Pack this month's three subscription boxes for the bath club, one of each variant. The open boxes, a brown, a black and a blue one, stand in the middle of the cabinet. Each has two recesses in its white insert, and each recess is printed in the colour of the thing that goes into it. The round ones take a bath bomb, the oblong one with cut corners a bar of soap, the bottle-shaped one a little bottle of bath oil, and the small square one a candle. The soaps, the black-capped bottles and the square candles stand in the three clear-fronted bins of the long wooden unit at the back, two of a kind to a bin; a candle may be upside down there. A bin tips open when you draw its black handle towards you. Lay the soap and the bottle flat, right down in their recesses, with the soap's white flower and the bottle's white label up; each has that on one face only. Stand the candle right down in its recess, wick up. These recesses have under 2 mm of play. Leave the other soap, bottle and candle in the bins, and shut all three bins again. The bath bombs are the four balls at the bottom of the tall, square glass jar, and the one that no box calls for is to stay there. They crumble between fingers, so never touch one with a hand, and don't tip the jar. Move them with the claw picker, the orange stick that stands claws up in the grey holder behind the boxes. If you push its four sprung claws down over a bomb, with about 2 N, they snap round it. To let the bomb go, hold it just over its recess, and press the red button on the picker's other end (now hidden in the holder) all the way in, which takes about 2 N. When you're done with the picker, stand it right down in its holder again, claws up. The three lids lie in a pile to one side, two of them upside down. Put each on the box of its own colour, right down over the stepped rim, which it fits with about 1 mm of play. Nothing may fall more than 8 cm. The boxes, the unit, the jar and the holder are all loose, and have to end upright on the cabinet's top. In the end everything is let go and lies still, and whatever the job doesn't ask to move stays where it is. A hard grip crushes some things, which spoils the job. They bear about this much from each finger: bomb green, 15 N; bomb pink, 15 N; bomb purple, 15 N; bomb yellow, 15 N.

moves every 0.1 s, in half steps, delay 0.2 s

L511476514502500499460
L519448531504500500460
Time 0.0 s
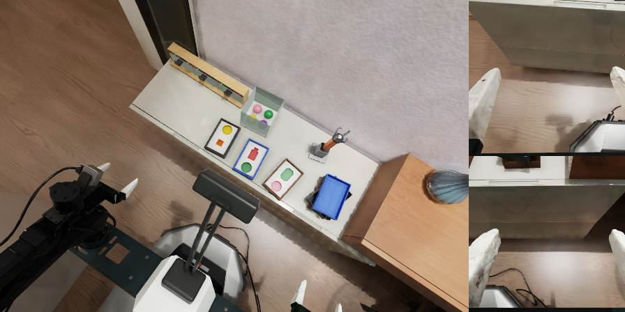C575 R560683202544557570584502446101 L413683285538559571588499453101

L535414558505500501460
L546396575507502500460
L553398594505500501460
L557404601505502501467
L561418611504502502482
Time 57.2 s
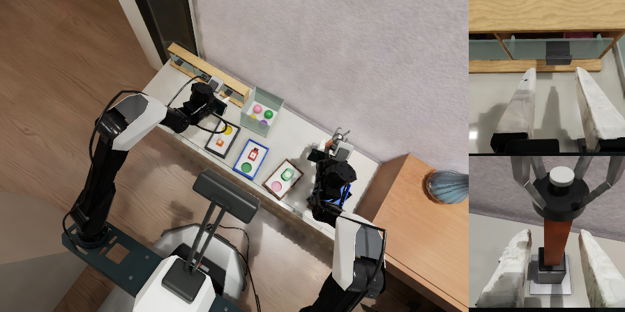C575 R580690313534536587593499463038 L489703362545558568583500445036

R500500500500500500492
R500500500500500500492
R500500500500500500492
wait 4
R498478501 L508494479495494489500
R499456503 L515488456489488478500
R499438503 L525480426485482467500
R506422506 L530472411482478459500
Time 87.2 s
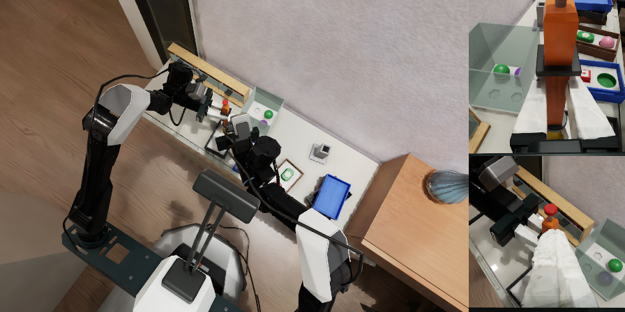C575 R496655320473528592596501528000 L494681332593518469469499405018

L514396501503486498490
L539384514506474499490
L559378520505466497490
L568374524504464495490
L567376522504466495490
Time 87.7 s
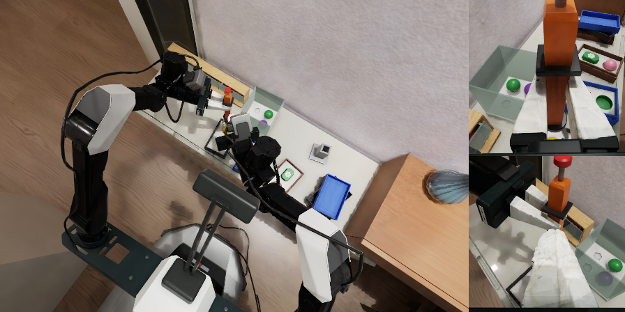C575 R496655320473528592596501528000 L498663334596520483483497402018

L579406527502460496490
L593434533502454496490
L600492530501452497490
L605548530498450497490
L592570521497458499490
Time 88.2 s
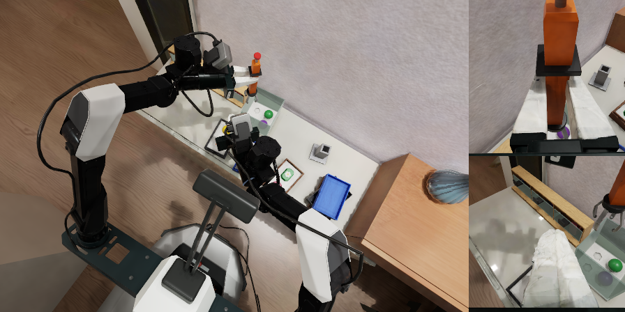C575 R496655320473528592596501528000 L516641344596518523523501403018

L578562516497468499490
L547536511499480498490
L524512509501490495490
L506510506
L500514504
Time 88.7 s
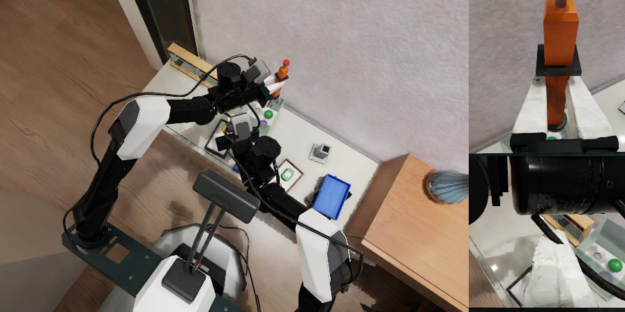C575 R496655320473528592596501528000 L534655349585520549550500413018

L498512504
L498506504
hold
hold
L499496503
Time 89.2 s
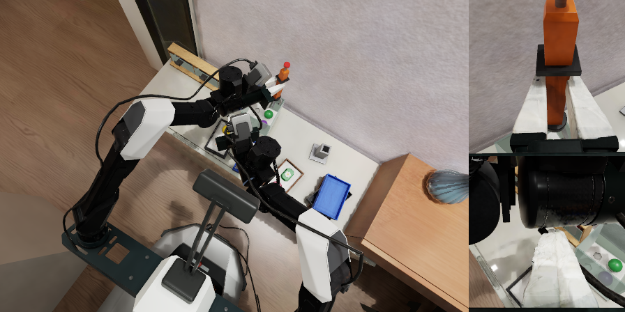C575 R496655320473528592596501528000 L534657349585519549550500414018

hold
hold
R509492476 L498508501
R515486451 L498520501
R541484417493488497500 L500544500
R559490394486476492500 L500560500
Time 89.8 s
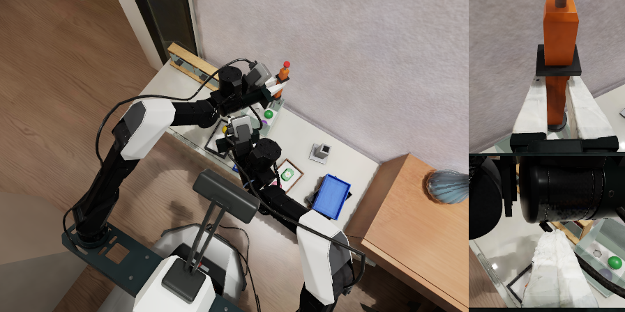C575 R497655317473529592596501528000 L534657349585518550551500414018

R579500391479466489500 L501588497
R588510402476462487500 L501606497
R574514429479472489500 L499598498
R558506453486482492500 L499582498
R534504472491488494500 L499558498
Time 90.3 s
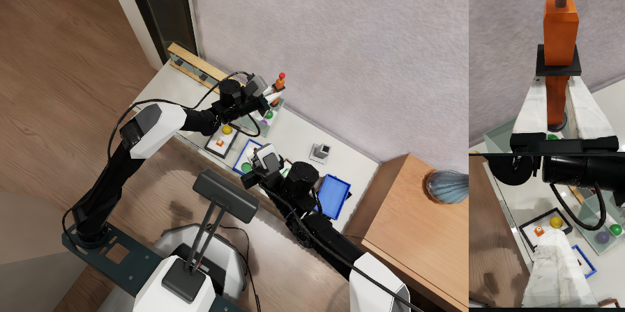C575 R510654293452543577585500553000 L534672349585517550551500414018

R525504483493492497500 L498536501
R512502493 L500534500
R509500499 L502536499
R504500502 L502540496
L501534497
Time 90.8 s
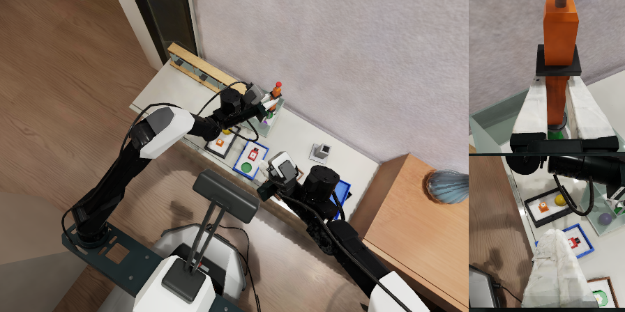C575 R516656287447550569580501560000 L534682349585517551552500414018

L500520496
L501510497
L499508498
L501508497
L501508497
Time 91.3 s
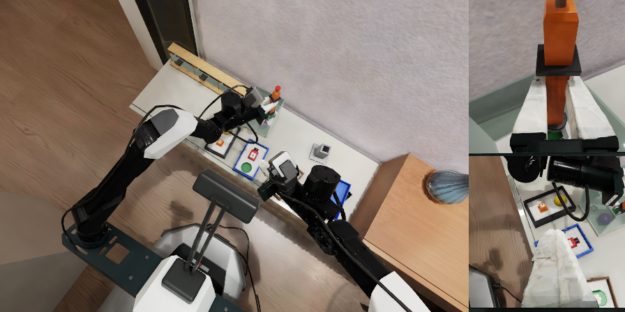C575 R516656287447549569580501560000 L534687349585517551551500414018

L501506497
L501506497
L501506497
L501504497
L501504497
L499504498
L500504500
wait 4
L502472499
L502442499
L498404501
L500370504504498495490
L500346507508496490490
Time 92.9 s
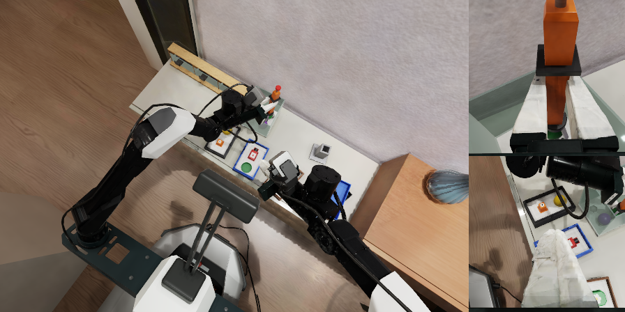C575 R516656287447549569580501560000 L534686349584522549550499414018

L498342508508496490490
L492356491506506494490
L485362476505516492490
L462406434506536491490
L442450402506554491490
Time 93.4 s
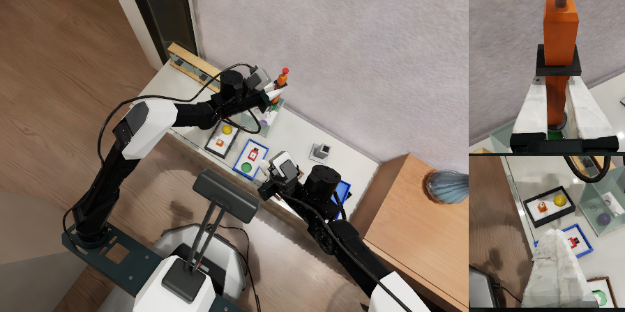C575 R516656287447549569580501560000 L534661347586523546547499412018

L431494383503562498490
L430508388503558501490
L434520392503556498490
L439534397502556496490
L444552401502552496490
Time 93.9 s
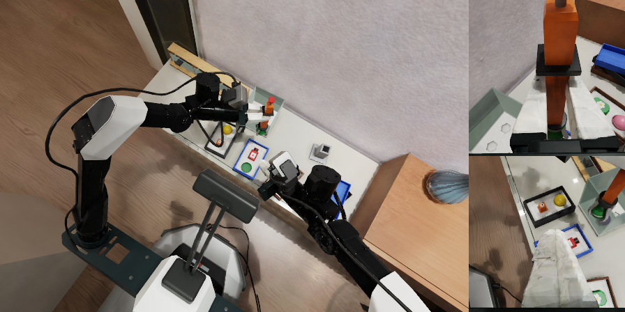C575 R516656287447549569580501560000 L522657319598520497498498400018

L447564401500552500490
L464562426500540500490
L481560453500526500490
L500550484503512498490
L510540501
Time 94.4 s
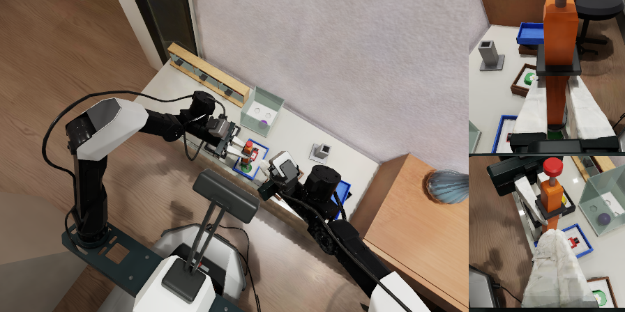C575 R516656287447549569580501560000 L510670295588518456456498410018

L513524511504500495490
L511512510506500494490
L507496507506498494490
L504490507504498495490
L503488505504498495490
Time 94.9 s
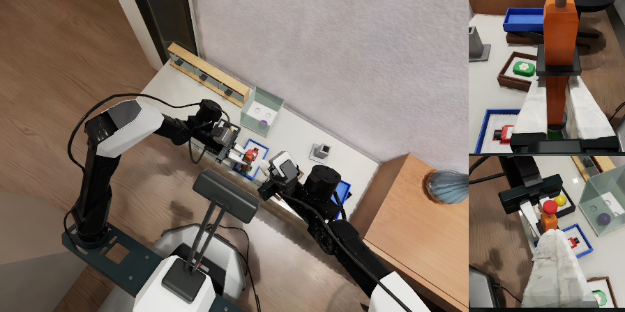C575 R516656287447549569580501560000 L511681294586518452452496412018

L503488505
L501488506
L501490506
L502490503
L501492502
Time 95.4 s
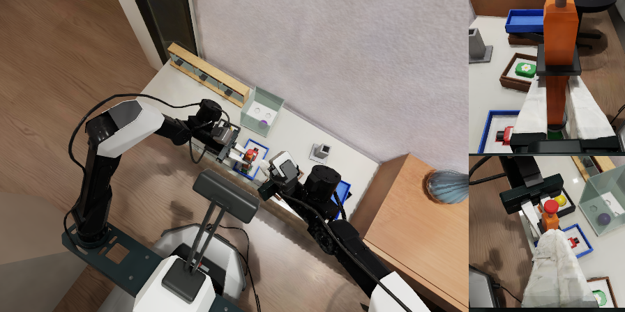C575 R516656287447549569580501560000 L511681294586518452452497412018

L499494503
hold
hold
hold
hold
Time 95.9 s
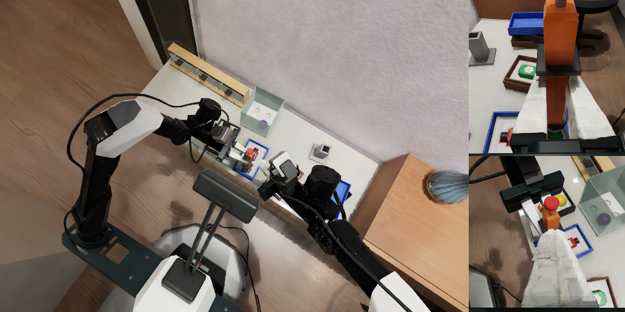C575 R516656287447549569580501560000 L512679295587517453453499412018

R486506516 L501504502
R471512534499500498500 L500508504
R459518548 L500512507499502503490
R453516554 L501512509
R468524536 L503508505
R483532515 L501506502
R494538501 L501504497
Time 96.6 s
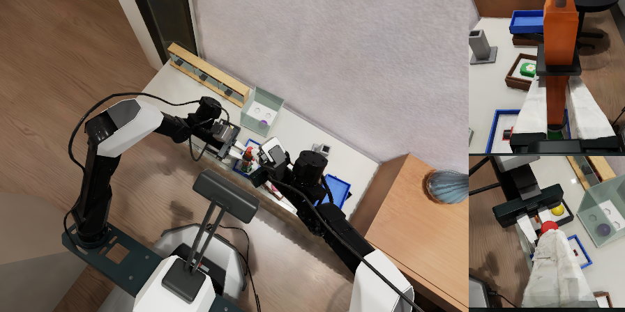C575 R511658297448550570580500559000 L511680296586518453452499412018

R495540499
R498544497
R497542495
R498528497
R498518497
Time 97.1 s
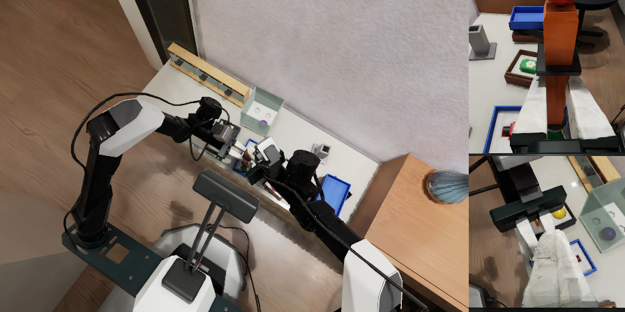C575 R509663298448548570580500560000 L511682296586519453453498412018

R497518495
R497518495
R498490497
R500462496
R517450473
R532448452
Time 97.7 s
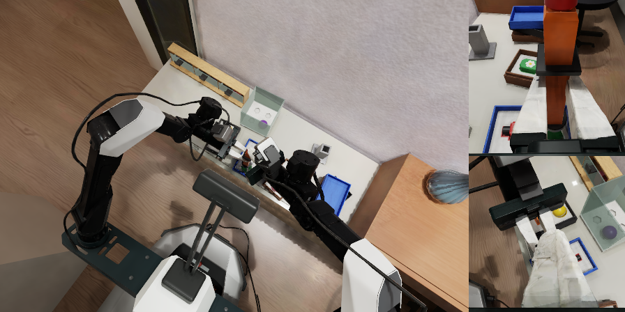C575 R509663298448550569580500560000 L511682296586519453452498412018

R542458446
R540472450
R528486462
R521492473
R511496487
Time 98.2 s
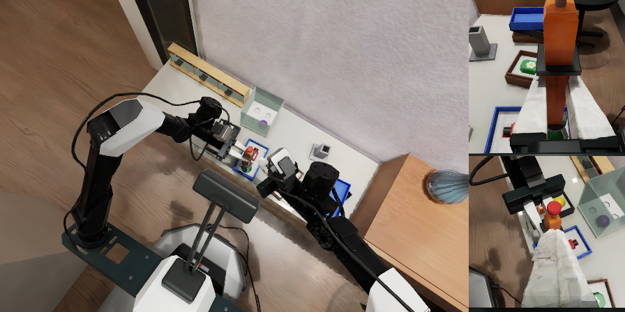C575 R516655288448550569580501560000 L511681296586519453452498412018

R504494495
R502494499
R502494499
R500494500
R500494500
R500494500
R500496500
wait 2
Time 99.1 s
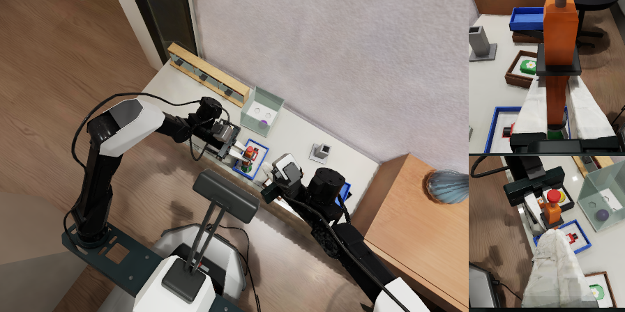C575 R518655286448550569580501560000 L511681296586518453452498412018

hold
L493478497
L486454492
L492446486525502492490
L503454482550504486490
L519490470570510483490
L529516463581512483490
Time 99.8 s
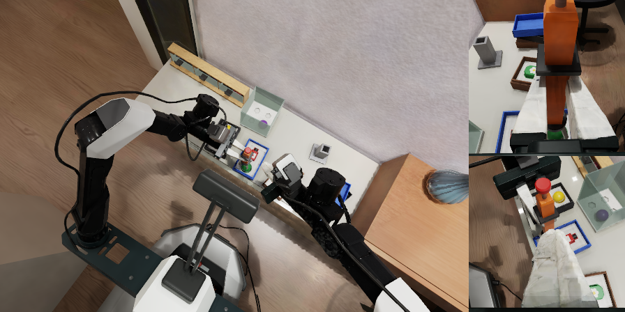C575 R518655286448550569580501560000 L510675295587522455452511413018

L535528462584512484490
L534528460584514484490
R509520499488510503534 L537540461585514481490
R519540500475520506534 L536556459585514481490
R534568498455536511525 L535576458584514484490
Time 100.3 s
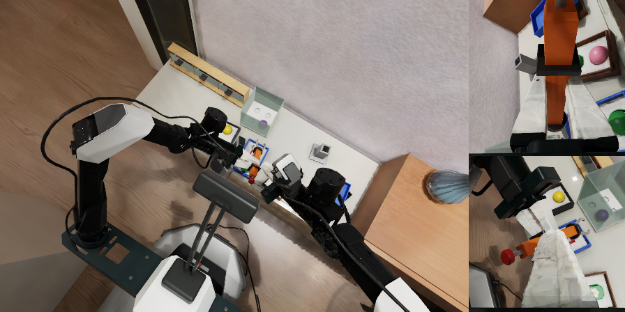C575 R518655286448551569581502559004 L517678289588537470453574453018

R545590496440548518506 L534584456584514484490
R547602497433552517500 L530580461578512485490
R550602498433554517500 L526576463570510488490
R544592499439548516500 L521558473549506491490
R539584499446542514500 L515542479532504495490
